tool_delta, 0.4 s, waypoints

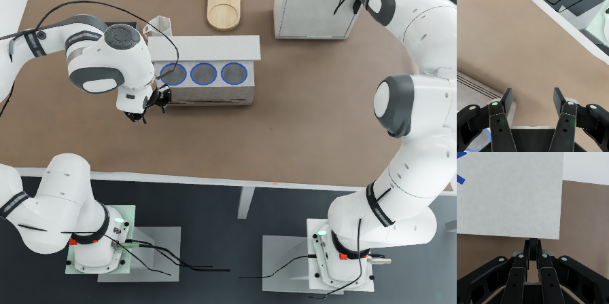R 444 871 894, -2 94 34, 100 0 6, 12. L -214 922 486, 0 100 0, -84 0 -54, 60. Camera 1094, 1 93 37, 100 -1 0

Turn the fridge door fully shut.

R501502495499501504491 L500500500500500500500
